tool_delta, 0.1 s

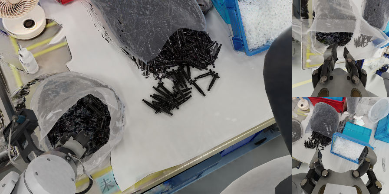R 314 584 570, -56 62 55, 70 -1 71, 121. L -138 724 247, 8 77 64, 66 -52 55, 16. Camera 843, 0 90 43, 100 0 0

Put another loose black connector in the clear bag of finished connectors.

L490518461512492500501
